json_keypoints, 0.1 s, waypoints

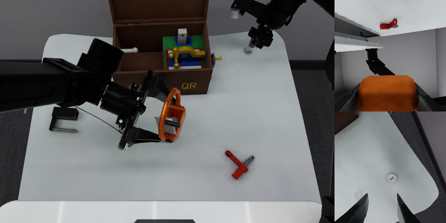R 502 -262 69, 9 19 -98, 86 -51 -2, 39. L 230 -19 158, -32 -88 -36, 93 -36 5, 72. Camera 5 2 691, 43 -2 -90, -5 -100 0
{"right": {"points": [490.6, -285.1, 186.4, 476.1, -246.8, 69.7, 526.9, -277.1, 68.5]}, "left": {"points": [267.7, 86.7, 201.2, 272.6, -35.0, 160.1, 186.7, -2.1, 155.8]}}

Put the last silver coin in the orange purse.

{"right": {"points": [498.8, -283.9, 179.6, 483.8, -247.8, 62.2, 534.9, -279.6, 61.4]}, "left": {"points": [268.2, 86.6, 201.1, 268.0, -33.1, 159.4, 192.0, -4.1, 156.1]}}
